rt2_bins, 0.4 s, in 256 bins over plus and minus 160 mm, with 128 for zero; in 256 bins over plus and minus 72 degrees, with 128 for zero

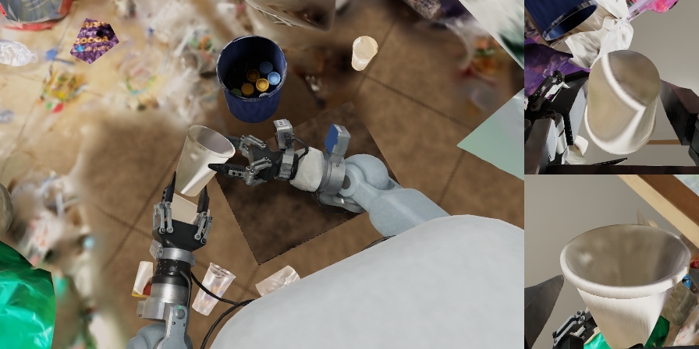R 392 15 337, 49 84 25, 68 -18 -71, 101. L 365 65 300, 86 -50 -11, 48 70 53, 57. Camera 104 38 1207, 23 -10 -97, -41 -91 0

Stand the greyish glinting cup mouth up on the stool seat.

0 129 130 128 128 128 128 2 128 128 128 128 128 128 119
